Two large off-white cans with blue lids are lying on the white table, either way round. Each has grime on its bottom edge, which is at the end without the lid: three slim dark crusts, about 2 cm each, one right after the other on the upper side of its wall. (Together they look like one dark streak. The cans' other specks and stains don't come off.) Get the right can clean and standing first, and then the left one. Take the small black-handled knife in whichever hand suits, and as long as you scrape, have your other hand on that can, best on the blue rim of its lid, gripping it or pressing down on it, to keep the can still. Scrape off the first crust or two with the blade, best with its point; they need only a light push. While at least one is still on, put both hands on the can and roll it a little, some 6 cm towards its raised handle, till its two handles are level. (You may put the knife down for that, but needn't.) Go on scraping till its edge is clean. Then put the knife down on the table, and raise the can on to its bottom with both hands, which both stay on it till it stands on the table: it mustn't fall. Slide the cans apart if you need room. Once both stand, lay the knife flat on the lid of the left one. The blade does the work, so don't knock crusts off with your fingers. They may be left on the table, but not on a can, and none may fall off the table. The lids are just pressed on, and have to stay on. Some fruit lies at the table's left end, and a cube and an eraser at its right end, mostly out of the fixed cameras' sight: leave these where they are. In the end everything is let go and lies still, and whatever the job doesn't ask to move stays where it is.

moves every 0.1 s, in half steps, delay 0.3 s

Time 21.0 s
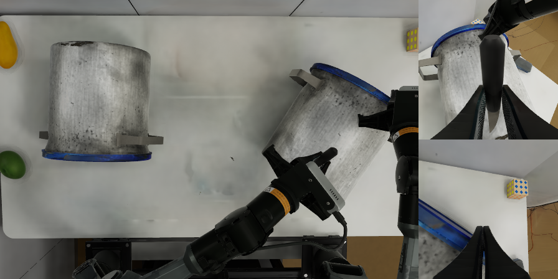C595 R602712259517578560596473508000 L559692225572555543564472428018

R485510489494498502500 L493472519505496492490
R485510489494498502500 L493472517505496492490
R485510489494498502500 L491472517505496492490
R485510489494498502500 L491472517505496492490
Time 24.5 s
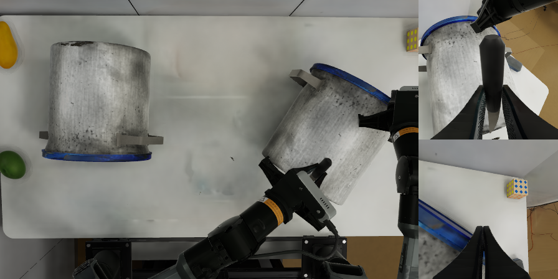C595 R602712259517578560596473508000 L557694219574553541563466430018

R485508491 L497486534502494496490
R485508491 L497492562502488498490
R485508491 L498512576500486500490
R485508491 L500540578496486504490
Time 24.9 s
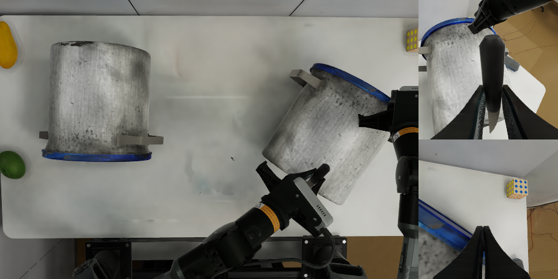C595 R602712259517578560596473508000 L556690217575552541562465430018

R485508491 L506556550495492508490
R485508491 L510558523493498511490
R485508491 L510552503495500510490
R485508491 L511546491495502510490
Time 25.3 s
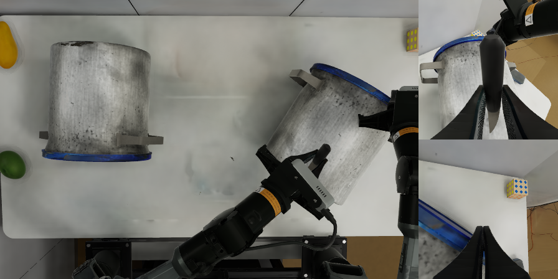C595 R602712259517578560596473508000 L556688228574549547565465433018

R485508491 L505540482495504508490
R485508491 L500538474495504508490
R485508491 L494536468495504510490
R485508491 L491524465495504508490
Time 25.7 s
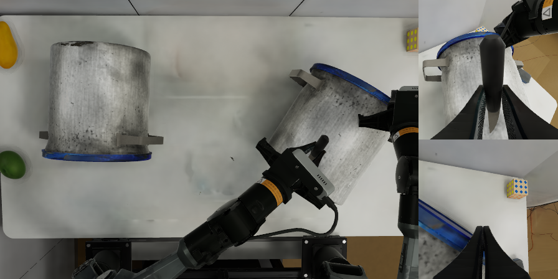C595 R602712259517578560596473508000 L556692230572551546567465434018

R487508491 L491524461495506508490
R485508491 L489526459495506508490
R487508491 L487526461495504508490
R487508491 L489524461495504508490
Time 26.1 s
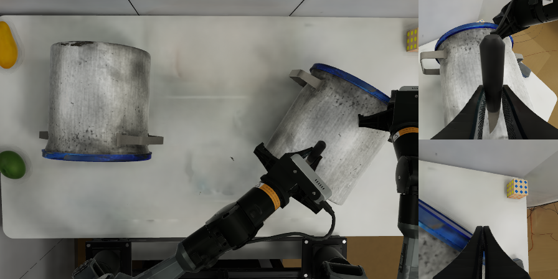C595 R602712259517578560596473508000 L555694226572553545567466434018

R487508491 L487514467496504506490
R487508491 L482502475
R487508491 L471492484500500504490
R487508491 L461488489502500506490
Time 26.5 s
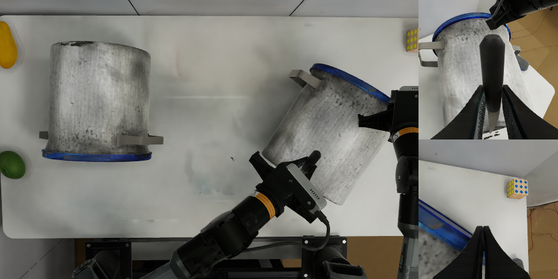C595 R602712259517578560596473508000 L553696222572555542566466433018

R487508491 L451538488500502524490
R487508491 L443588484497506542490
R487508491 L441620487494508553490
R487508491 L443628486494508555490
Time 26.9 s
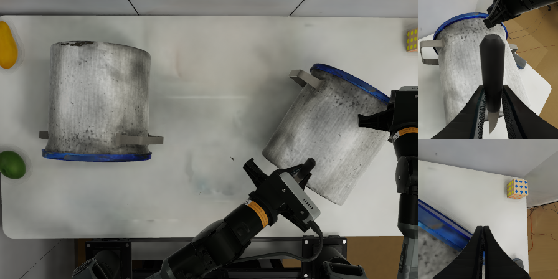C595 R602712259517578560596473508000 L549692219572555542566466432018

R487508491 L453608490496508546490
R487508491 L461596491495506539490
R487508491 L473572494496504528490
R487508491 L482552497495502518490
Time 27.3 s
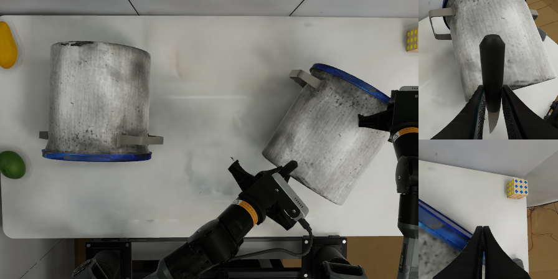C595 R602712259517578560596473508000 L542704216561569539569478430018

R487508491 L490536499497502512490
R487508491 L492530499497502510490
R487508491 L494530498497502510490
R487508491 L494530498497500510490
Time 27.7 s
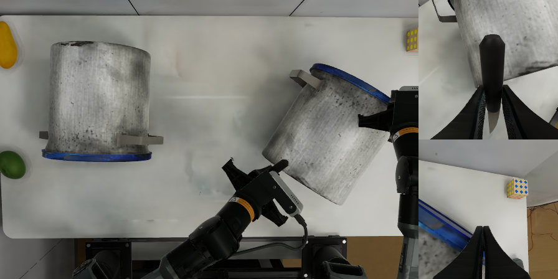C595 R602712259517578560596473508000 L537712215553576537569487429018

R487508491 L494526498497500508490
R487508491 L494516500
R487508491 L496508500
R487508491
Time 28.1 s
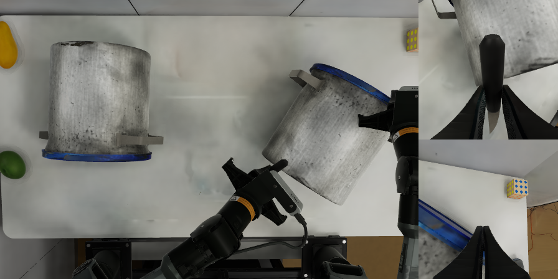C595 R602712259517578560596473508000 L537714215551578536569488429018

R487508491
R487508491
R485492489500498500500 L489520485497502508490
R485476489504498500500 L476542472491506517490
R485462489508498499500 L456572449484510529490
R487450491512498501500 L444590428479514538490
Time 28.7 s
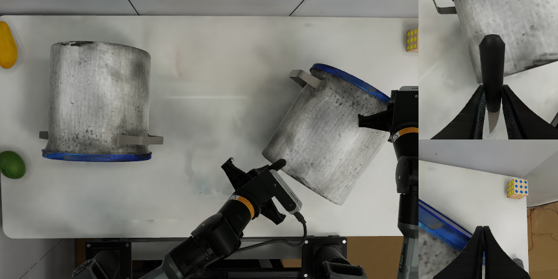C595 R602712259517578560596473508000 L536716215549579535569489429018

R491442491515508509500 L437604413475516544490
R497434490518520519500 L434608407471518544490
R507432485521540534500 L434610405472520546490
R517432483522556546500 L432614405470520547490
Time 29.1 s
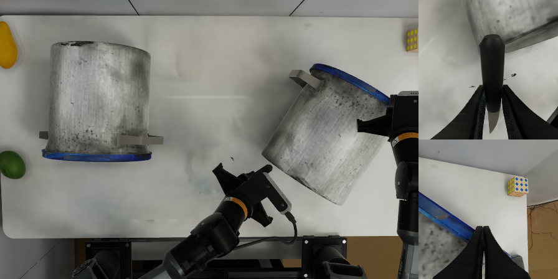C595 R601711256517579559596474508000 L528728208536589526568494426018

R526440478520570555540 L434614407470520547490
R532452475519576557540 L435614409469520545490
R534466473516578555530 L444604420471518540490
R536476473516580551510 L452594432473516536490
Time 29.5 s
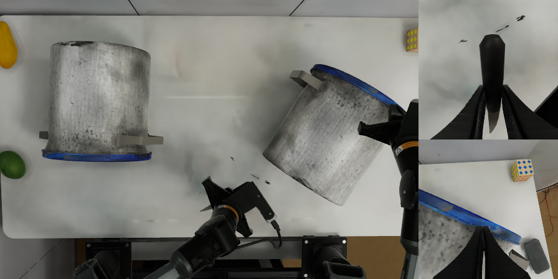C595 R601709251514582556599493486005 L517746194513599510561500420018

R538486471512580549500 L470576452478510528490
R540496469510582549500 L481566465484506523490
R540500471508582548500 L490548479489504515490
R540504473506584546500 L499534486493502511490
